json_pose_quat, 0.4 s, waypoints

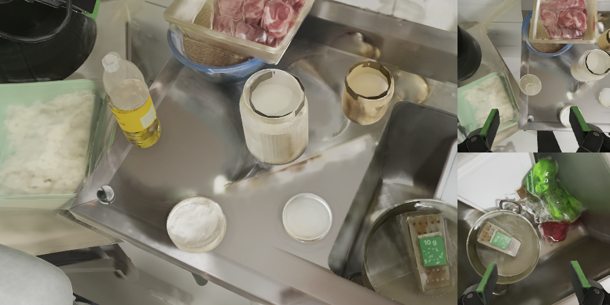R 375 -216 91, 32 -14 -94, -50 -87 -4, 91. L 353 446 404, 49 1 -87, 2 -100 -1, 91. Camera -13 -6 891, 42 29 -86, 41 -91 -11
{"right": {"position": [0.375, -0.216, 0.091], "rotation": [0.024, 0.950, -0.258, 0.175], "gripper": 0.091}, "left": {"position": [0.353, 0.446, 0.404], "rotation": [0.005, -0.968, -0.008, -0.251], "gripper": 0.091}}

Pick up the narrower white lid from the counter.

{"right": {"position": [0.300, -0.069, 0.092], "rotation": [0.044, 0.945, -0.030, 0.323]}}
